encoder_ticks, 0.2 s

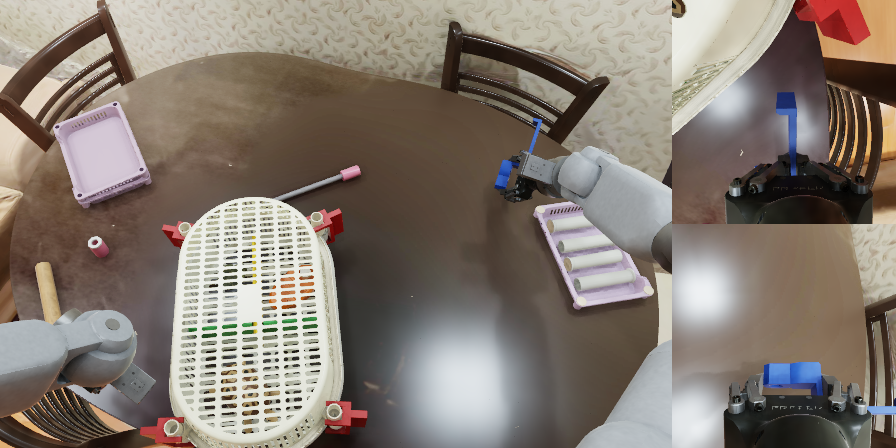R joints 8 31 -83 49 40 2 -20, 636 -607 74, 64 -1 -77, 65 -52 55, 65. L joints -37 -50 115 -108 6 25 48, 453 276 80, 26 22 -94, -64 77 0, 7. Camera 66 -25 1026, 50 -16 -85, -30 -95 0
2137,2396,1099,2610,2502,2070,1818,65,1629,1476,3361,825,2118,2337,2593,7

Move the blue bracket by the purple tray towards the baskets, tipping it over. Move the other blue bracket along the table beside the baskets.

2190,2404,1039,2635,2347,2100,1801,24,1637,1485,3350,822,2129,2339,2601,0
